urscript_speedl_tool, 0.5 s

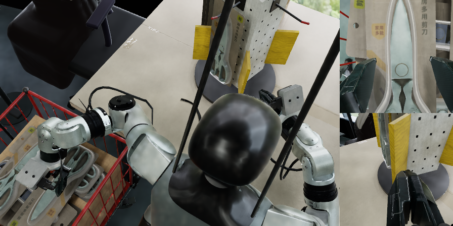R 227 700 478, -41 18 89, 91 1 42, 0. L -302 832 287, -23 87 -44, -88 0 47, 59. Camera 870, 0 86 52, 100 0 0

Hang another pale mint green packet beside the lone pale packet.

speedl(in_tool([0.000, 0.000, 0.000, 0.00, 0.00, 0.00]), a=5) # right
rq_move(255) # right
speedl(in_tool([-0.009, 0.000, 0.021, 0.02, 0.00, -0.02]), a=5) # left
rq_move(69) # left
